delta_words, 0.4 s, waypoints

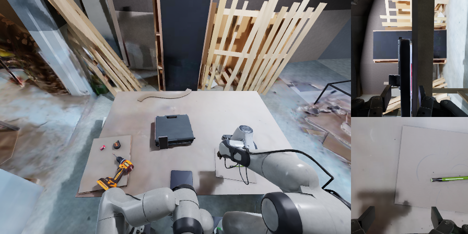R 379 928 443, 0 100 0, 100 0 -3, 88. L 62 1099 189, 2 -2 100, 0 100 2, 47. Camera 1109, 1 74 67, 100 -2 0

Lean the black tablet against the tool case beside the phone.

R right 0 L right 1 down 3 away 13 tipnear 1 close 1
